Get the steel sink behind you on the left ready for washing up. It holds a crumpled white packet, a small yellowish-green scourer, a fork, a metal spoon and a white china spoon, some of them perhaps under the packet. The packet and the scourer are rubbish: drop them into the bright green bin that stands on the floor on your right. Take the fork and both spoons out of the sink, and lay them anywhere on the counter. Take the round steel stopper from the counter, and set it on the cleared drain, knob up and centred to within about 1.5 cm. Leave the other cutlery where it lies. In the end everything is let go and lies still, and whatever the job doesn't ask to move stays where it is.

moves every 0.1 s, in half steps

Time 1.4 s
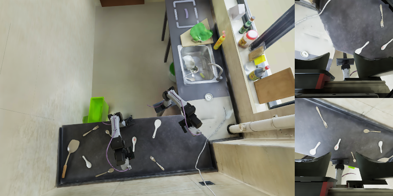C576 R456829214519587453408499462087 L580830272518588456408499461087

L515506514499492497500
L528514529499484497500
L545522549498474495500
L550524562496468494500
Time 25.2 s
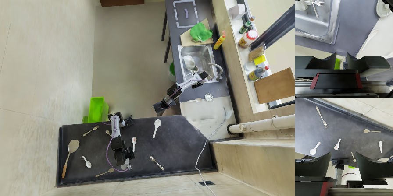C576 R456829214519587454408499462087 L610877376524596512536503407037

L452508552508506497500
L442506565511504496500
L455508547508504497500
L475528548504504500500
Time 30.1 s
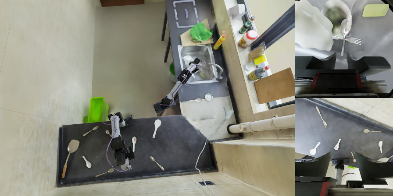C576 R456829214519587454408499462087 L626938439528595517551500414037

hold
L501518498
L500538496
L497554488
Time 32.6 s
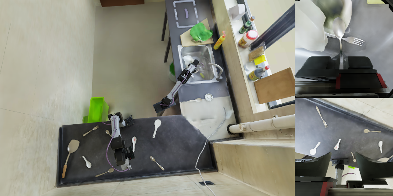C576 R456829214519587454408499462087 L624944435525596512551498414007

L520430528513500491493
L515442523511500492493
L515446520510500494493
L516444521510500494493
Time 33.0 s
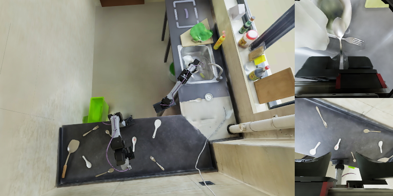C576 R456829214519587454408499462087 L624942436526596513551498414007

L515448520510500494493
L512462517507500495493
L505482509
L501500503
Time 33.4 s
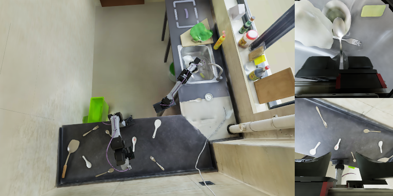C576 R456829214519587454408499462087 L626935438528594517551500414007

L500504500
L500504500
L500504500
L500504500
L500504500
L500504500
L500504500
L500504500
hold
L512486503501502498493
L523468507504502497493
L554464513506504492493
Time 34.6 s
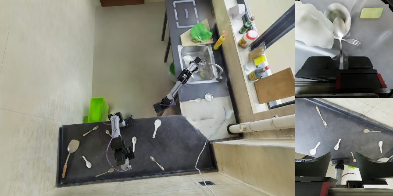C576 R456829214519587454408499462087 L627932439529594518551500414007

L577470511509508486493
L588486507507508486493
L548486461494512495493
L506474423484514501493
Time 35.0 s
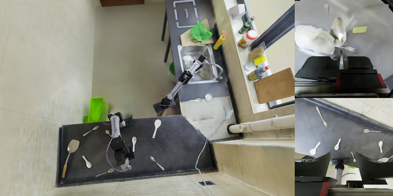C576 R456829214519587454408499462087 L638924440535591521547502412007

L462452406480514508493
L445412408484514506493
L439388419489516504493
L434392421491516505493
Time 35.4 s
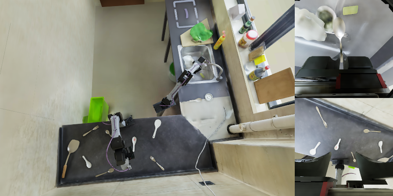C576 R456829214519587454408499462087 L628913425530595509542495410007

L425412417488516507493
L419430411486516511493
L427444418489514508493
L439452430491512505493
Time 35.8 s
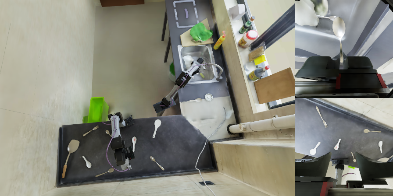C576 R456829214519587454408499462087 L616900412524597501537492407007

L443454434494510504493
L458472453494508504493
L461476448495506502493
L458478440495506502493
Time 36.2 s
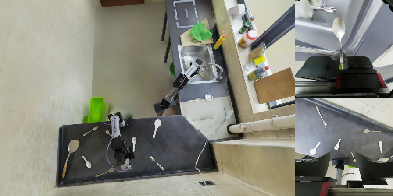C576 R456829214519587454408499462087 L610894404522598499534491407007

L450472424496508503493
L465474443498506499493
L478488436504506495493
L486506420508506493493
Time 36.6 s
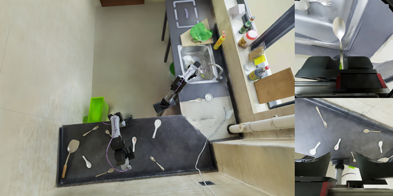C576 R456829214519587454408499462087 L604890396524597500532493406007

L487512400511506492493
L488506429507502495493
L503506435506498496493
L519512434506496496493
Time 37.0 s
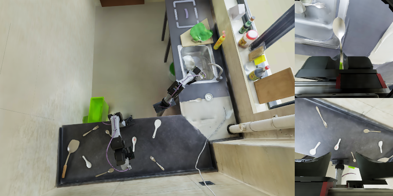C576 R456829214519587454408499462087 L605890385530595506528497404007

L526516415506498496493
L516510435505496498493
L518508440503494499493
L527508440502492501493
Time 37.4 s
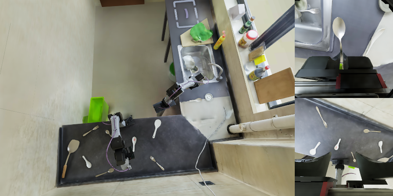C576 R456829214519587454408499462087 L612890374533594508526500403007

L537508429501494503493
L521508448501492503493
L520524454501490503493
L525540454502490501493
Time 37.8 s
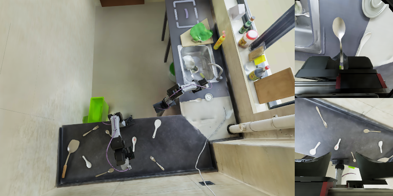C576 R456829214519587454408499462087 L619889364535593509526500403007

L514544458500494504493
L493560468497494510493
L486568484497492510493
L483564489497494510493
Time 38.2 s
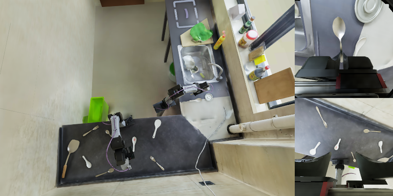C576 R456829214519587454408499462087 L622894361537592510527500404007

L480554490498496513493
L482544491499498511493
L484540492500498509493
L482536491498500508493
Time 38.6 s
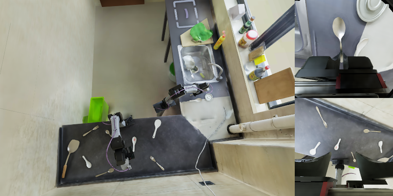C576 R456829214519587454408499462087 L622897360536593510528500404007

L481534493497500510493
L482530491498500508528
L484528492498500508528
L484528492498500508520
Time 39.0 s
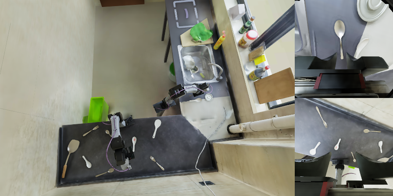C576 R456829214519587454408499462087 L621898360536593510528500404033

L482528491498500508500
L484524492498500508500
L491514496
L496506498
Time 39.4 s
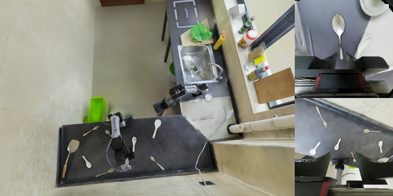C576 R456829214519587454408499462087 L620901359533594509528500404034

L497494501
L497486501
L500472500
L504456502
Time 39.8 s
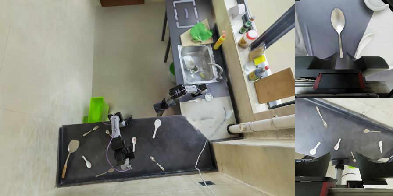C576 R456829214519587454408499462087 L617902358528596508528500404034

L513430504503498495500
L524408510505498489500
L531420510505500485500
L528442511506500483500
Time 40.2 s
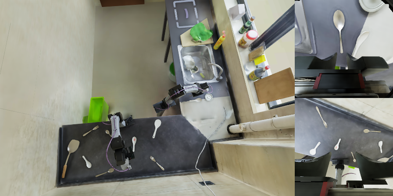C576 R456829214519587454408499462087 L617894359528596508528500404034

L519462507503500488500
L513468504503500490500
L515468505503500490500
L515468505503500490500
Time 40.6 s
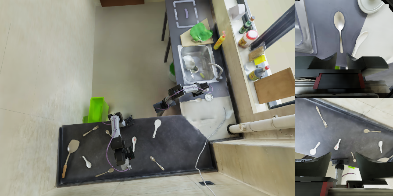C576 R456829214519587454408499462087 L618893359529595509528500404034

L515470505503500490500
L509480504503500495500
L504492502
hold
